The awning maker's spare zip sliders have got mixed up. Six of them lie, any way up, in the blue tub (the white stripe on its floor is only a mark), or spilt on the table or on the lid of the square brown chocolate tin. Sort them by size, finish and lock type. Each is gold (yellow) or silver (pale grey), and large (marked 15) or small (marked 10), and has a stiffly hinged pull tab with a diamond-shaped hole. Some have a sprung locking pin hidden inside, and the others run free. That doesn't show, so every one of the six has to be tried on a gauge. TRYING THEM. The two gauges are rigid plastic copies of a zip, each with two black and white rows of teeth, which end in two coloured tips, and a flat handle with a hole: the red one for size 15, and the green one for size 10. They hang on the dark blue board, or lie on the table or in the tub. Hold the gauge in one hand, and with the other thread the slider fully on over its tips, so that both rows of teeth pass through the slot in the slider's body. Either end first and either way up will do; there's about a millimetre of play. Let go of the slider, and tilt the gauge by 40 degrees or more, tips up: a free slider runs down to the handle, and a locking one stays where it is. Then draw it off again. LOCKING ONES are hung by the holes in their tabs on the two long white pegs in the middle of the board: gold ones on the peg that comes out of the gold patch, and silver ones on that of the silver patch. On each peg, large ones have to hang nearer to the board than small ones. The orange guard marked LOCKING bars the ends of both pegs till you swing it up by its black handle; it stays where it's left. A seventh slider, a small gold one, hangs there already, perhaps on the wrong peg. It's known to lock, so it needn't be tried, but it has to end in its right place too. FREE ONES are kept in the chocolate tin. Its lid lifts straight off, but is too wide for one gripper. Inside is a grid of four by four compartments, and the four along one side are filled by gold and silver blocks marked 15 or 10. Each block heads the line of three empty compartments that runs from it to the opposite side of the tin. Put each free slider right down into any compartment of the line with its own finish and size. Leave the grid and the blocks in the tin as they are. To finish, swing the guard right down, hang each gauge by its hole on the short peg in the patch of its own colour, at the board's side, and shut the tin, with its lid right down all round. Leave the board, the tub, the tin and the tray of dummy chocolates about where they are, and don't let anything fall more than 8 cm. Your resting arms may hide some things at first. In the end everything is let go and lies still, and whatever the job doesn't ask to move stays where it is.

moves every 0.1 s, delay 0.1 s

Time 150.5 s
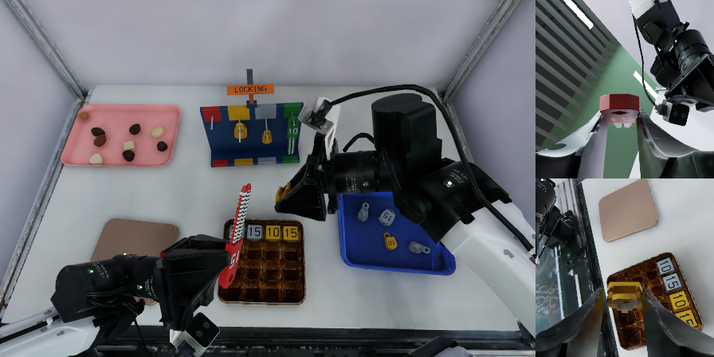C560 R507613307407534513526537589031 L493594276592464485536568563025

R504529494512492500490
R505539493513491500490
R504531493510493500490
R503531493510493500490
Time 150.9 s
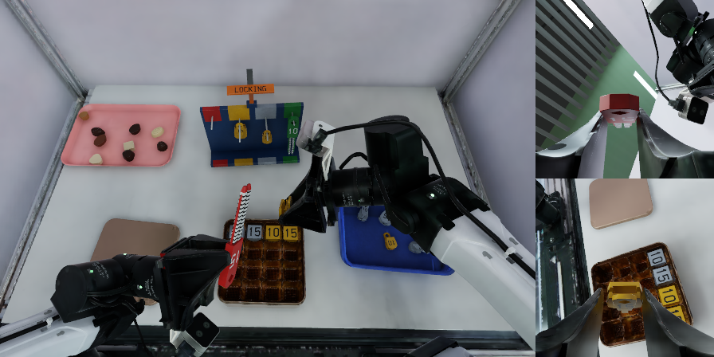C560 R508624307407535510522530593031 L493594276592464485536568563025

R503531494511492500490
R504541493512491499490
R504534492508493499490
R503536493508493499490
